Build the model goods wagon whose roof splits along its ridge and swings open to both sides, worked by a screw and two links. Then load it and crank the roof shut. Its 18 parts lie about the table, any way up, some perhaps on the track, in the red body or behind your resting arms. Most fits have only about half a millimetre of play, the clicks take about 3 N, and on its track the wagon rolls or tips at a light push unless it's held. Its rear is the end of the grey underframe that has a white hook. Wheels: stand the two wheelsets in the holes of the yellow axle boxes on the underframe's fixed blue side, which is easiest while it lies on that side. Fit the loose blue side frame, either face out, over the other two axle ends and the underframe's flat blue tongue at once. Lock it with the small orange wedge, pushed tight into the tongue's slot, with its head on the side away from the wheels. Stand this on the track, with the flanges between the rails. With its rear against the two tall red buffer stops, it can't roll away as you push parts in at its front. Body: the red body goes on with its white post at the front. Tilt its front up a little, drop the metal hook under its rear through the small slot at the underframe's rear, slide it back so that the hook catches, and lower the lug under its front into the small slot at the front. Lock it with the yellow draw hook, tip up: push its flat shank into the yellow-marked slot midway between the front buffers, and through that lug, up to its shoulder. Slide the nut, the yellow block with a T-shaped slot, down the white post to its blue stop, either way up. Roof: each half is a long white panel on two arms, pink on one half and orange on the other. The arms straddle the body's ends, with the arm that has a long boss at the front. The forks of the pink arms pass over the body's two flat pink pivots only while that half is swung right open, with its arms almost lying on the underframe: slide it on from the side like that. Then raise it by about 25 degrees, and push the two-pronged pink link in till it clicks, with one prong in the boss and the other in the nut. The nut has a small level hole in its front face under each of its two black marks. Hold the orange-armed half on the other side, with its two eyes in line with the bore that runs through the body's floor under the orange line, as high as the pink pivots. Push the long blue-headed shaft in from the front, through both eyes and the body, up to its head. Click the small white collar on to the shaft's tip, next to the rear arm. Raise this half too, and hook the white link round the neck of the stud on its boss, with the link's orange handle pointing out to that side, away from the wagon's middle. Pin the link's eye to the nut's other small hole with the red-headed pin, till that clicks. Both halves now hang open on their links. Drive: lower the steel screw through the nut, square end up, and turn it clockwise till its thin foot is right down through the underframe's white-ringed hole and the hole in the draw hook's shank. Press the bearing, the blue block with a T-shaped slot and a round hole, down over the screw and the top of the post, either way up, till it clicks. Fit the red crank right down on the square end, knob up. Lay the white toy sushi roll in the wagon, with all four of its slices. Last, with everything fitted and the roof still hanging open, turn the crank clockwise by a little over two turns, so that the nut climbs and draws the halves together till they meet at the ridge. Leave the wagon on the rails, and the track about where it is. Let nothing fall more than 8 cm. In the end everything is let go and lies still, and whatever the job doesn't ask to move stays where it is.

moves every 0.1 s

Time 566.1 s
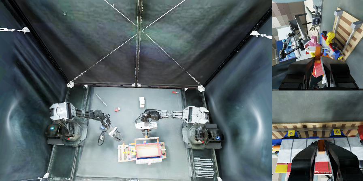C564 R527786304500585447600503504012 L483775285560537428506409458010

L513504498
L511504497
L511503496
L511502497
L509501498
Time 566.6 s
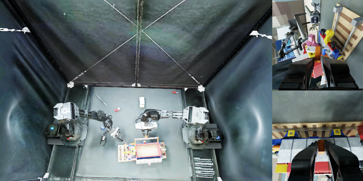C564 R527786304500585447600503504012 L487777284560537429506409459010

L507499498
L505499499
L504497499
L502496500
L502497499
L502497499
L502497500
L502496500
L503496499
L503496500
L503496499
L502497500
L502497499
L503496500
L502497499
L502497499
L503497499
L503496499
L506497498498500499490
L509498497497500499490
L509499497497500499490
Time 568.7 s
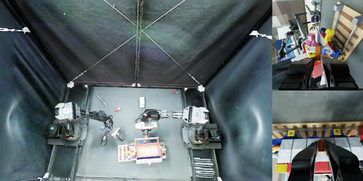C564 R527786304500585447600503504012 L488778284560536428506409460010

L510499497497500499490
L511499497496500499490
L509498498497500499490
L509499497497500499490
L510499497496500498490
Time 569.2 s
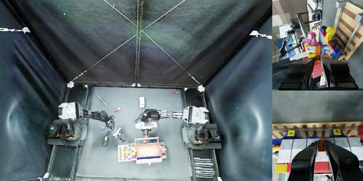C564 R527786304500585447600503504012 L491778284560533427506407463010

L508499497497499499490
L506498498
L505498497
L503497499
L502497500
L502497500
L502497500
L502497500
L503497500
L503497500
L503497500
L502497499
L503497500
L502497500
L503497500
L503497500
L503497500
L503497500
L505498500
L508499499499500500490
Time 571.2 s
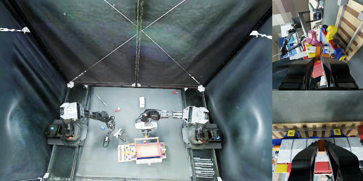C564 R527786304500585447600503504012 L492778284561531427505407464010

L508499500
L508499499498499500490
L507499499
L507499498
L506499499
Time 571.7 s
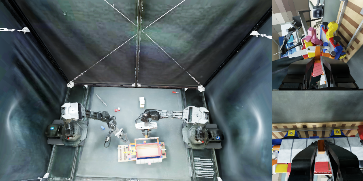C564 R527786304500585447600503504012 L494778284562530427505406465010

L505499498
L503497499
L502496500
L502496500
L502496500
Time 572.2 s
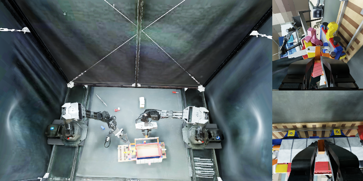C564 R527786304500585447600503504012 L494779284561530427506406466010

L502496500
L503496501
L502496501
L503496501
L503496501
L503496501
L502496500
L503496500
L502496500
L502496500
L502496500
L503496500
R500496499505500500490 L503496501
R501493498510500500490 L502497500
R501490497512499501490 L502496500
R501491497513499501490 L502496500
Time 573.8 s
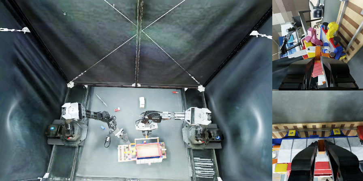C564 R527783303499590457600503504012 L494779284561530427506406466010

R498490498513500502490 L502496500
R496487498513500503490 L502497500
R497488497513499503490 L502496501
R496488497513499503490 L502497501
R497488496512499502490 L502497500
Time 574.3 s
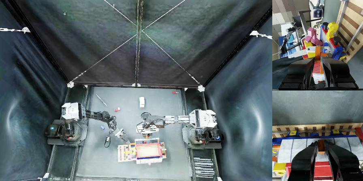C564 R527779301498596472600503504012 L494779284561530427506406466010

R498488496513499502490 L501496500
R498488495513499502490 L502497500
R497488495513499502490 L502496500
R497488495513499503490 L502497500
R498489495513500502490 L502496500
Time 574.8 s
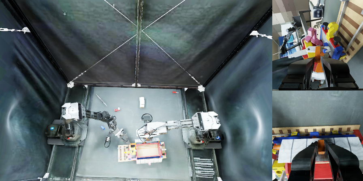C564 R528774298497600493600504505012 L494779284561530427506406466010

R498491496508499502490 L502496500
R497494498504499502490 L502497501
R498499500 L502497500
R499501500501500500490 L502496500
L502496500
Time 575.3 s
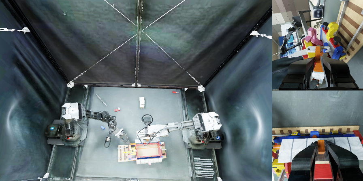C564 R528773297496600497600504505012 L494779284561530427506406466010

R500502501 L502497500
L502496500
R499502501 L502497500
L502497500
L502497500
L502497500
L502496500
L502497500
L502497501
L502497500
L502497501
L502496501
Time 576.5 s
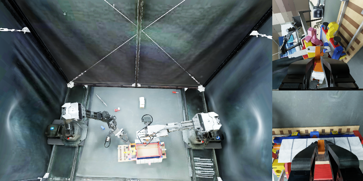C564 R528773297496600498600504505012 L494778284561530427506406466010

L502497500
L502496500
L501498500
L501497500
L502497501
R500497498502500501490 L502497500
R499492497504499502490 L502497500
R500491497505499502490 L502497501
